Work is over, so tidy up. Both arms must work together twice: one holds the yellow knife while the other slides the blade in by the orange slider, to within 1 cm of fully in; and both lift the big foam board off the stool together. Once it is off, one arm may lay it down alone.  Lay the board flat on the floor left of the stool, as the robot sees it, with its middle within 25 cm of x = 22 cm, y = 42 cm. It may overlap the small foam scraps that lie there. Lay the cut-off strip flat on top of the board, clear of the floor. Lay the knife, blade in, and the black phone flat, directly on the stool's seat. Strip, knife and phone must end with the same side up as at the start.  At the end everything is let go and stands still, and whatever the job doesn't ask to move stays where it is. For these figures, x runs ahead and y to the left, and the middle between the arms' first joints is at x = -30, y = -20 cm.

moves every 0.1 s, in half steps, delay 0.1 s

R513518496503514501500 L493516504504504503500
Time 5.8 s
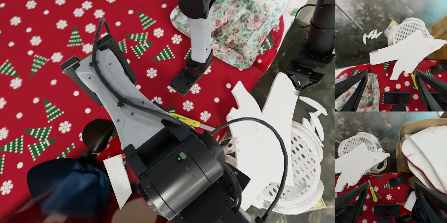C576 R527605224539587469436501423098 L590607298536588470436500423098

R526534489508526503500 L485532505507508505500
R548564480515550504500 L472560512511516508495
R564584471520568504500 L464570513513522507495
R572598464521582505493 L459574516514528506493
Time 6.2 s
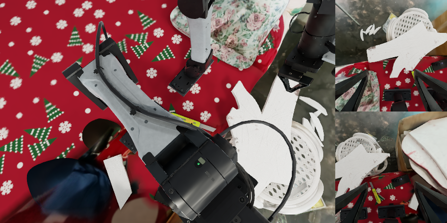C576 R532611224534589469427504431098 L587615299529592474434499425095

R572598460520590504493 L462572512513530504495
R569594459517594503493 L463574512512530505493
R567592460515596504500 L463576512512532505500
R568588462515594504495 L461574511513532507494
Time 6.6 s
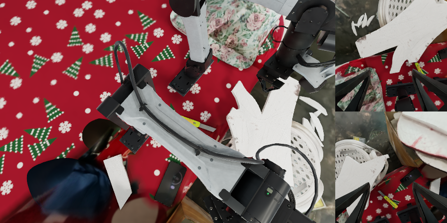C576 R544629219516595472407505465090 L580630303519596479425500433086

R571582463513594503500 L462574510514534506500
R569580468513594503495 L462576510514532506494
R567582473516592505500 L462578512514532506500
R551572481515580508500 L468566512511528504500
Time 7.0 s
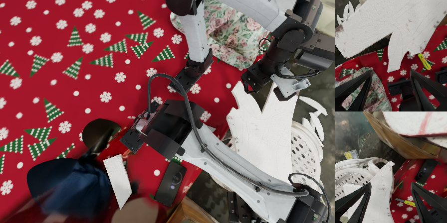C576 R558644212503597477400505508084 L573644305508599485416499445079

R534562492516568510500 L475552508508524503500
R506536508512546510500 L488524504504516498500
R493512517508528507500 L496508500501510497500
R486500521506514508500 L497496499501508497500
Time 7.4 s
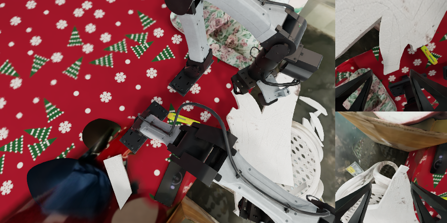C576 R566654208496598482408503538083 L570653306504599489412498453078

R487498518505506506500 L496496500
R488498517505502506500 L492496502
R490498516505502506500 L492496502
R492498515505500506500 L494496501
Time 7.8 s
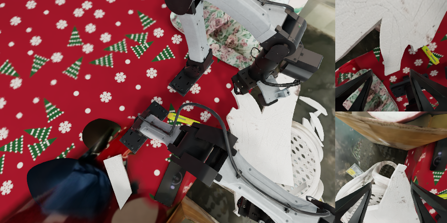C576 R565654209494598483409502542083 L570653306505599489411499455078

R494498510 L496496502
R496502504 L496498502
R496506502
R500504500
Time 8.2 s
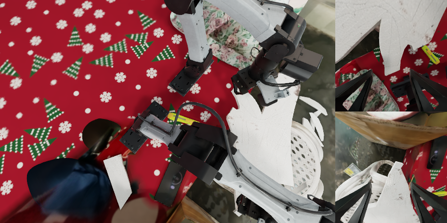C576 R564653210493599485409500542083 L570652306505599489410500456078

R502504499
R501504497
R501504497
hold
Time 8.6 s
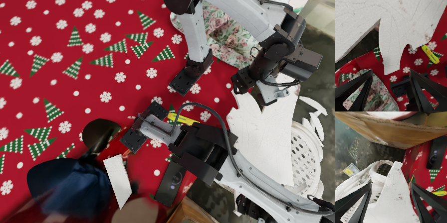C576 R564654211492599485409499542083 L570652306505599489410500456078

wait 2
R491522500 L498522501
R481544503 L494546501
R479560504 L494562501
R487548497495500494500 L499562498
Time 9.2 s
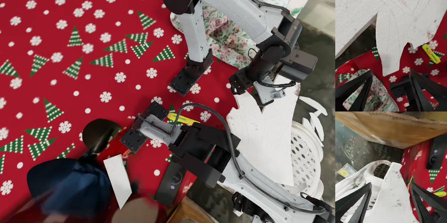C576 R562661212488599488410494542083 L568656307503600490410498457078

R505524488488500486500 L510552493496500493500
R511516486488500486500 L515548490494500492500
R513500485488500486500 L515532490495500494500
R507492487493500490500 L516518492495498494500
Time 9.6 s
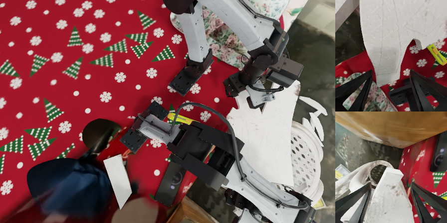C576 R560670213488598488410494543083 L567665308503600491410498457078

R504486491496500491500 L514508493
R501484493496500493500 L509508496
R500484496496498493500 L503508496
R500484496496498493500 L501508497
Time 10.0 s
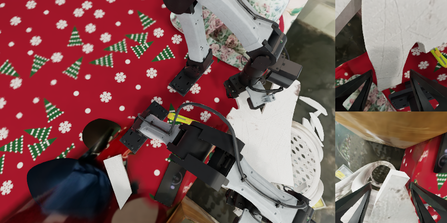C576 R561670212490599487410496543083 L568666307505599489410500457078

R499484498497498495460 L502506499500500500460
R499484498498498496460 L502504499500500500460
R499490498499500498460 L502502499501500502460
R497496499500500500460 L500504500501500502461
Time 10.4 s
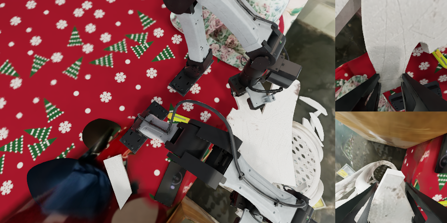C576 R562669212492599485409499542059 L568666307505599489410500457040

R497498499500500500460 L498502501501500502462
R497498499500498500460 L498502501501500502462
L496500502501500502462
R496476504 L496478504
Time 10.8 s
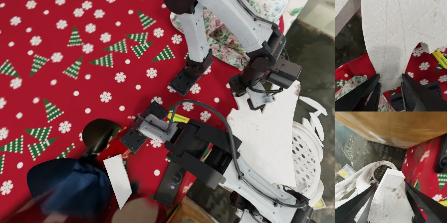C576 R562669212492599485410499543059 L568666306505599489410500457039

R496452506 L496454509
R495430512 L496432511
R499414512 L495416512
R497412513 L492414515
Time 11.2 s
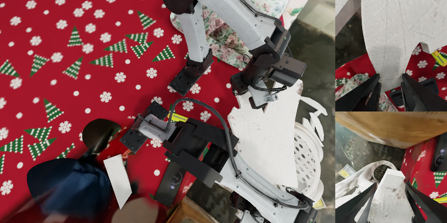C576 R561663212492599485410500544059 L569661306505599489409500458039

R494418514 L487416518
R493446513501496506490 L485442519
R495470512501496506490 L486466516
R496490509501496506490 L487484515
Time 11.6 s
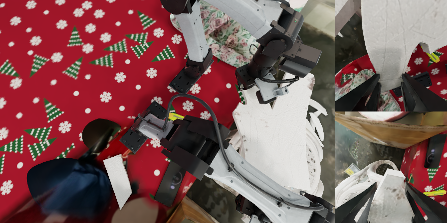C576 R560652213494599485410501544059 L569651307506599488409500459039

R499496507 L491488513
R503496505 L495488512
R504496504 L496488511
R504498503 L499490507
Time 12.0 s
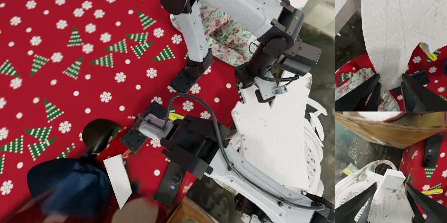C576 R560651213492599486410499544059 L567650308504599488409498458039

L500492504
R502504499 L501496502
R503504496 L503496501
R503504496 L504498500
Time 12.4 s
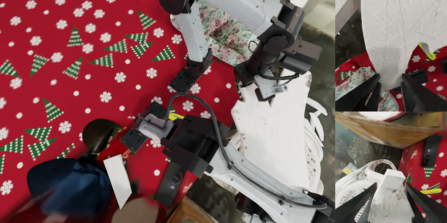C576 R560650214492599486410499543059 L567649308503599488410498457039

R503506496 L504498498
R503506496 L504498498
R502506495 L504498498
R502506495 L504498498
R500506496
R500506496
R500506496498500501532
R500506496498500501532
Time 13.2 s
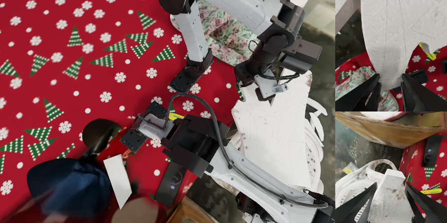C576 R560650214492599485409499542061 L567649309504599489410499457039

R498504496500502500527
R499504503 L499500494
R498504505 L499500494
R498502505 L500500496
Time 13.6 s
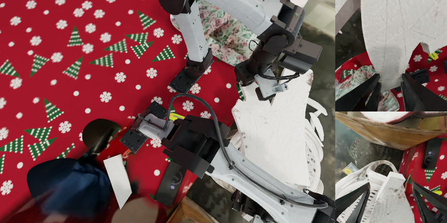C576 R560650213492598484409499541090 L567649309505599490410500457039

R493480499499504494500 L509500518
R487458493496504488500 L517500538498498501490
R477426489491500482500 L562500543498480501490
R464392487485498474500 L599500533496468502490
R427398510487482484500 L637502514495454503490
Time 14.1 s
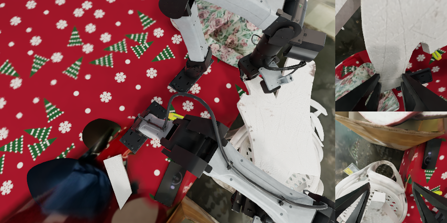C576 R560647212495598482409503541090 L572648315506599490413500451039

R390426539492464502500 L659508506496440500490
R367472560499454516500 L667506499496432497490
R364500559501450520500 L665506500496430497490
R364518550502452513500 L664516506497426499490
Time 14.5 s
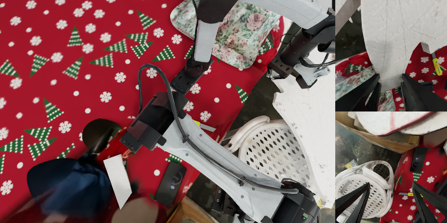C576 R543638218497598479404503528090 L597648316507599491428499430039

R365524543500454504500 L661526509498424501490
R369526538499456498500 L648560506497426504490
R377530539499456494500 L637586506498428505490
R381536539502454490500 L605624504498438505490
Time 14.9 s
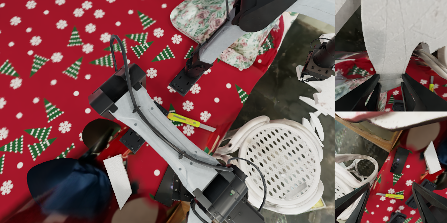C576 R517644226494598482401495511090 L624652316512599492456498410039

R383540543503454492500 L583648501500448504490
R387544534504452491500 L551664499501462502490
R393548527504450491500 L530676498502472499490
R398556511505448493500 L512686496502482499490
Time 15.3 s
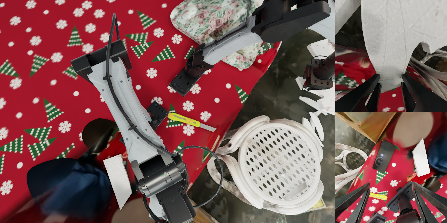C576 R494651233497599485400496498090 L635672315510599494476496403039

R404560496505446493500 L508688494503488496490
R418564474504446494500 L507686492502492495490
R424566455501448493500 L505686488502494495490
R429568439499450494500 L503684487501496493490
